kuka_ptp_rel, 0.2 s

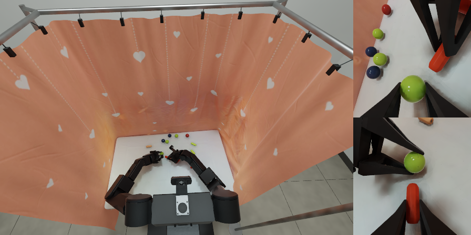R joints -27 8 39 -76 -44 24 53, 434 80 33, 17 77 -62, 84 -44 -32, 17. L joints 23 -35 -36 88 -6 -38 -8, 467 145 35, 55 -62 -56, -80 -19 -57, 33. Camera -117 26 1252, 63 -2 -78, -3 -100 -1

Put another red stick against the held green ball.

R: PTP_REL {A1 0.10, A2 0.04, A3 0.03, A4 -0.09, A5 0.04, A6 -0.06, A7 -0.03}
R: GRIP(3.1)
L: GRIP(25.9)
